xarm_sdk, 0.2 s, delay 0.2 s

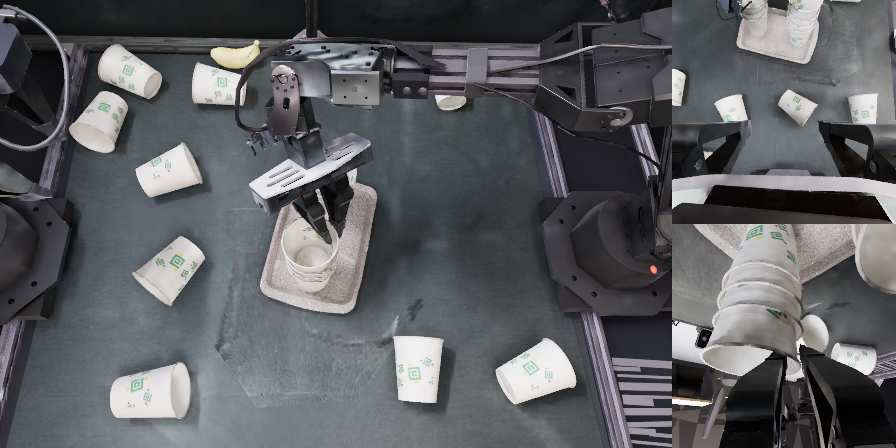R -13 -25 144, -48 -20 -86, 54 -84 -10, 9. L 14 272 279, 0 -48 -88, -100 -2 1, 63. Camera -244 0 711, 40 -5 -92, -2 -100 5
right.set_servo_cartesian([-12.6, -24.5, 144.2, -173.1, 30.3, 36.2])
right.set_gripper_position(117)
left.set_servo_cartesian([13.9, 271.9, 278.9, 179.3, -28.7, -88.6])
left.set_gripper_position(850)

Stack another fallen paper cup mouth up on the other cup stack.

right.set_servo_cartesian([-13.2, -29.2, 141.1, -173.8, 30.2, 35.9])
right.set_gripper_position(343)
left.set_servo_cartesian([13.9, 271.9, 278.8, 179.4, -28.7, -88.6])
